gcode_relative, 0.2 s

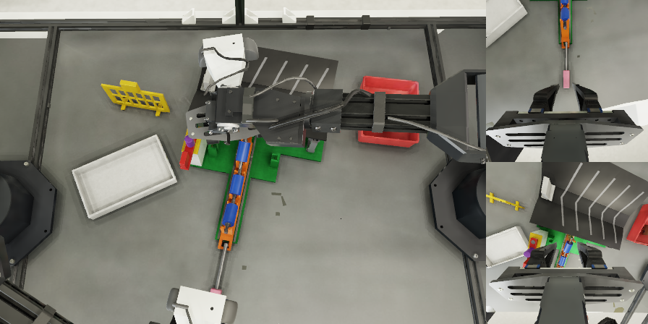R 128 8 111, 26 -4 -96, 11 -99 7, 50. L -190 61 81, 45 -9 -89, -22 -98 -1, 39. Camera -146 -1 780, 30 0 -95, -1 -100 0

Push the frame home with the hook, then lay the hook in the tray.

T1 G91 G1 X12.4 Y4.9 Z4.9 A0.0 B1.7 C7.2 S51.6
T2 G91 G1 X0.0 Y0.0 Z0.0 A0.0 B0.0 C0.0 S39.5
